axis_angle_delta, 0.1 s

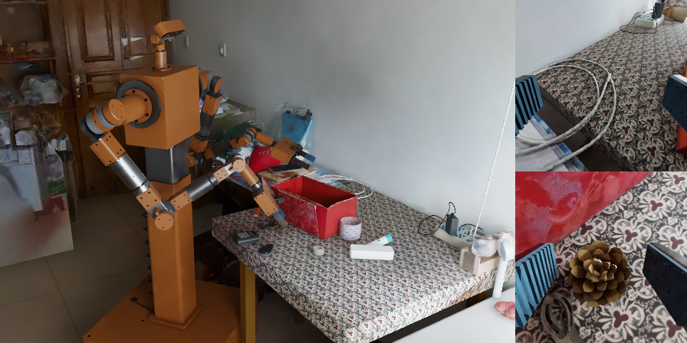R 473 5 46, 53 23 -82, 39 -92 0, 62. L 470 396 141, 93 1 -37, 1 -100 -2, 88. Camera 995 -1672 873, -33 88 -34, 94 35 0

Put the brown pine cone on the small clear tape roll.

right position: 0.0 0.0 -0.7; rotation: -0.17 0.94 0.30 0.8; gripper: 6.2
